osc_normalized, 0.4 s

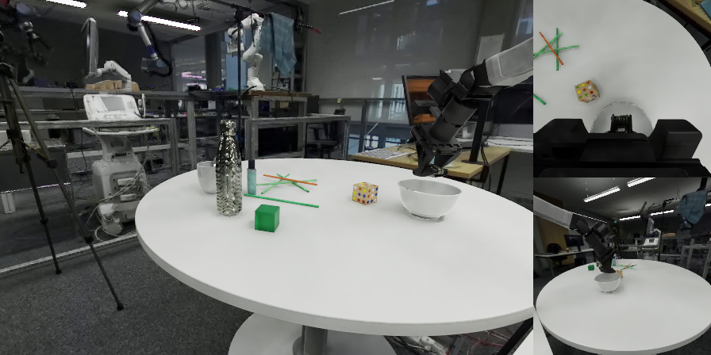R 392 -149 128, 54 -25 -80, -42 -91 0, 39. Camera 6 623 300, 81 -52 -26, -54 -84 2

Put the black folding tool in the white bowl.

[0.001, -0.010, -0.187, 0.010, 0.028, 0.008, 1.00]
